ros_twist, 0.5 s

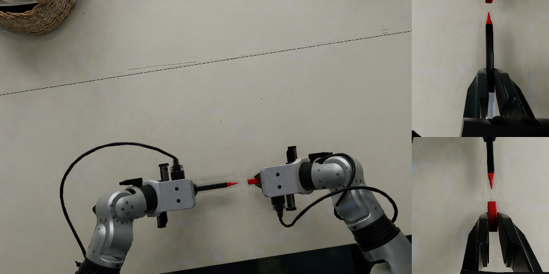R 302 -69 33, -2 70 -71, 100 1 -1, 10. L 300 63 31, 1 -70 -71, -100 -2 1, 9. Camera 355 29 853, 5 -1 -100, -12 -99 0

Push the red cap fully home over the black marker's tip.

right_twist: {linear: {x: -0.001, y: 0.023, z: -0.002}, angular: {x: 0.00, y: 0.00, z: 0.00}}
right_gripper: {position: 0.000}
left_twist: {linear: {x: -0.001, y: 0.000, z: 0.000}, angular: {x: 0.00, y: 0.00, z: 0.00}}
left_gripper: {position: 0.000}
